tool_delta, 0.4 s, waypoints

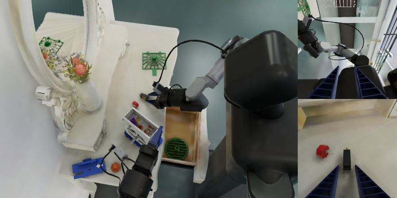R -3 1108 635, -81 49 31, 36 -1 93, 38. L 37 750 304, 35 0 94, 0 -100 0, 36. Camera 1124, 0 87 49, 100 0 0

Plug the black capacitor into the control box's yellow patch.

R500500500500500500462 L500500500500500500499
